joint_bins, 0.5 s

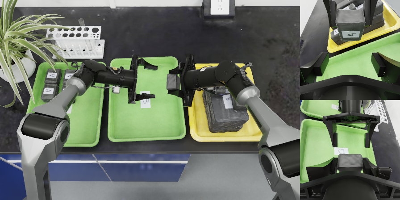R joints 17 110 -85 46 47 76, 428 -56 185, 33 63 -70, 92 -5 39, 53. L joints -13 127 -93 -74 60 -44, 448 12 153, 14 -88 -45, -91 6 -41, 85. Camera -25 6 896, 48 1 -88, 2 -100 -1

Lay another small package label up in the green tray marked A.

128 128 129 129 128 128 34 128 128 128 128 127 128 255
